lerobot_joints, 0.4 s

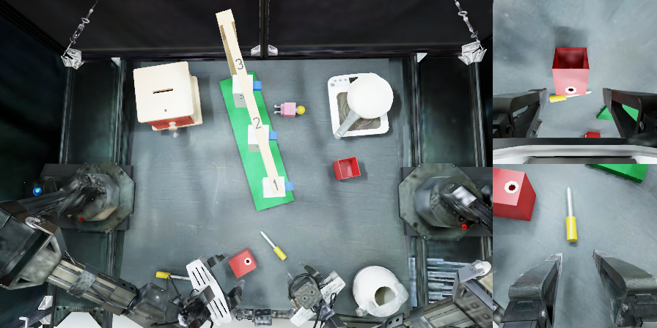R joints 45 23 15 -49 67 121, -185 -87 55, 52 44 -73, 66 -75 1, 35. L joints -37 13 16 29 55 95, -179 74 89, 23 -35 -91, 85 52 1, 65. Camera 3 2 851, 11 5 -99, 1 -100 -5
{"right_j1.pos": 45.2, "right_j2.pos": 23.3, "right_j3.pos": 14.6, "right_j4.pos": -48.8, "right_j5.pos": 66.6, "right_j6.pos": 121.1, "right_grip.pos": 54, "left_j1.pos": -36.9, "left_j2.pos": 12.7, "left_j3.pos": 15.9, "left_j4.pos": 29.4, "left_j5.pos": 54.6, "left_j6.pos": 95.0, "left_grip.pos": 100}

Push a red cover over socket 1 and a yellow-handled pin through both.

{"right_j1.pos": 43.7, "right_j2.pos": 24.3, "right_j3.pos": 14.5, "right_j4.pos": -49.9, "right_j5.pos": 64.8, "right_j6.pos": 120.8, "right_grip.pos": 55, "left_j1.pos": -36.8, "left_j2.pos": 14.0, "left_j3.pos": 16.0, "left_j4.pos": 29.9, "left_j5.pos": 53.2, "left_j6.pos": 94.7, "left_grip.pos": 100}
